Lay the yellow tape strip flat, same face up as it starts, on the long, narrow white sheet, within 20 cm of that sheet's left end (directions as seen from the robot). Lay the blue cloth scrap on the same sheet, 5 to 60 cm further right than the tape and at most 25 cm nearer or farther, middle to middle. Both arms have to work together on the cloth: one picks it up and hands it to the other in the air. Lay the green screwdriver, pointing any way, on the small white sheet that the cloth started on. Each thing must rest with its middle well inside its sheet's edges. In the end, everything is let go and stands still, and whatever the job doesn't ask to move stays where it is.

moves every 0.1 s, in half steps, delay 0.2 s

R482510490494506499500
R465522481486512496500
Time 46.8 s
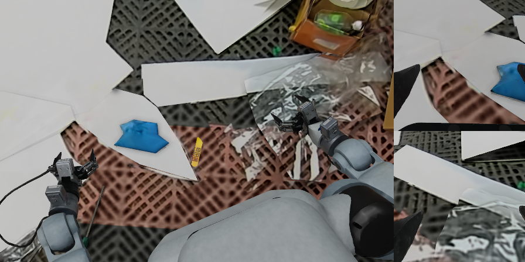C580 R570782328452559565579497561102e643688212 L402780288489559580599501513102e452719149

R442526473481514498500
R433524474481516498500
R442518478485512500500
R440518477484512502500
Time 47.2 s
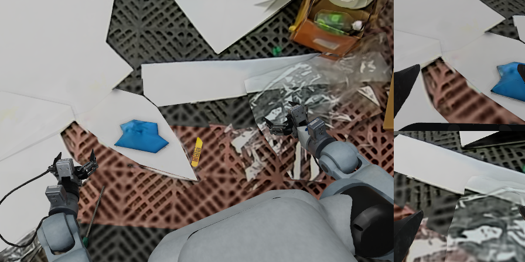C580 R563788323462569562586500552102e639695210 L402780288489559580599501513102e452719149

R443526476479516498500
R438522476483514499500
R437520480485514500500
R439528474479518498500e454558517
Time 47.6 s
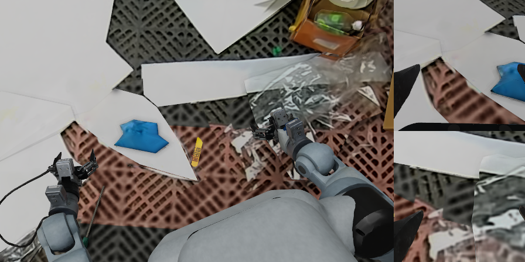C580 R554793318469576556590505543102e631704209 L402780288489559580599501513102e452719149

R440522477483514499500e464548528
R440520479484512497500
R438530472480516496500
R440526477483514499500e454546531
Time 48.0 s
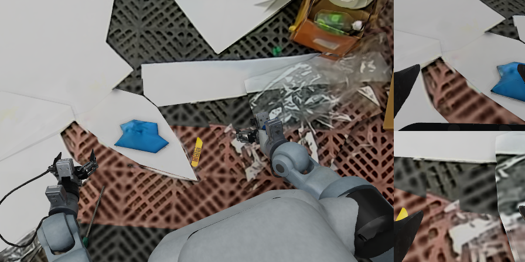C580 R544798313477584549595507532102e622715211 L402780288489559580599501513102e452719149

R444526478484512497500e465540546
R443530476482516497500
R442526478483514499500
R444528474482514497500e440538529
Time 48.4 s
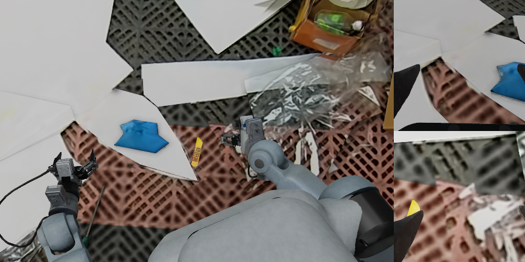C580 R534804307485591539598508519102e610725216 L402780288489559580599501513102e452719149

R446532475481516494500e431538529
R442526478484512497500
R445528477481514498500
R445532472479516498500e432526532
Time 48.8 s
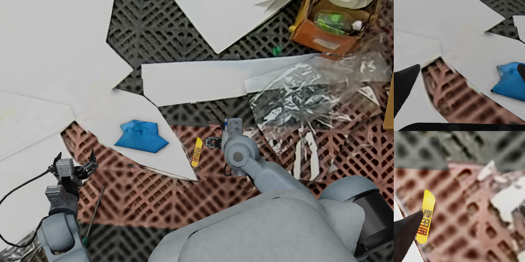C580 R523810301491596528600507506102e596733220 L402780288489559580599501513102e452719149

R448528478482514497500e453520543
R457526484485512494500
R456524481486512496500
R459522478486510498500e471510538
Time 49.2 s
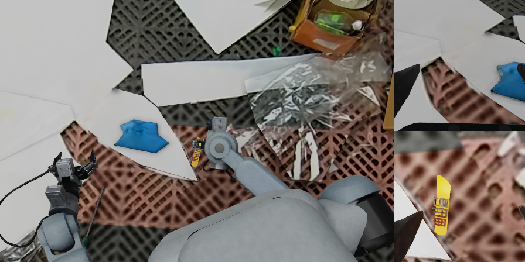C580 R513816296496599515600505495102e584737225 L402780288489559580599501513102e452719149

R471518486488510497500e491510551
R486510498494504498500
R484508496496502498500
R486510492494504498500e502504536
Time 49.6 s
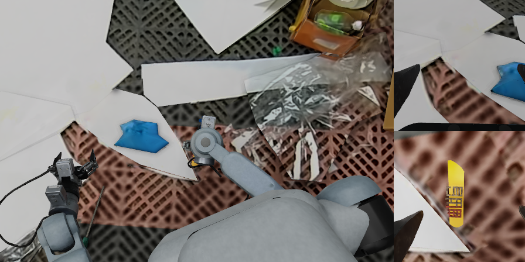C580 R506820292498600506599503487102e577739231 L402780288489559580599501513102e452719149

R483508493494504499500e510504548
R491506501497502497500
R491506496497502497500
R486508492496504498500e506500537
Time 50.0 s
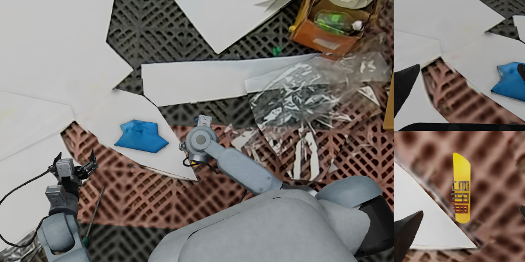C580 R503821291499600503599502484102e577740238 L402780288489559580599501513102e452719149

R487506495e516500550
R498504504
hold
hold
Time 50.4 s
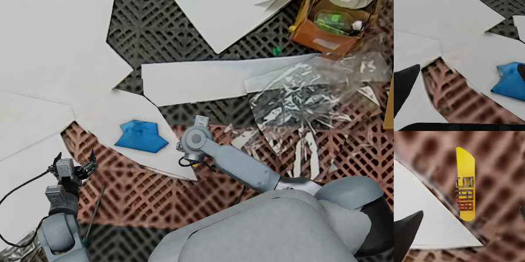C580 R500823290500600501598501481102e578740243 L402780288489559580599501513102e452719149

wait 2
R499506502497500501489
R500510504497500501489
R503518508500502500475e516496539
R501522507500502500481e520496550
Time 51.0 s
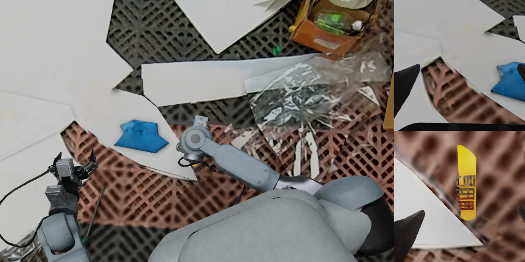C580 R500823290499600500598500482096e578740245 L402780288489559580599501513102e452719149

R504524510503498499472
R499522508501500498481
R500522504501500498480e507496534
R498518504500500500488e512494542
